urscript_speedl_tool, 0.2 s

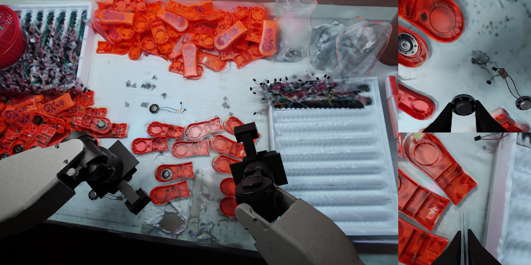R 42 752 161, 7 85 52, 97 -18 17, 7. L -258 726 127, 0 100 2, -72 1 -69, 24. Camera 782, -12 95 29, 99 12 0

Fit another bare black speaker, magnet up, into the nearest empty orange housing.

speedl(in_tool([-0.006, -0.003, -0.002, -0.01, 0.01, 0.01]), a=5) # right
rq_move(235) # right
speedl(in_tool([0.079, -0.042, -0.019, 0.01, -0.01, -0.70]), a=5) # left
rq_move(204) # left
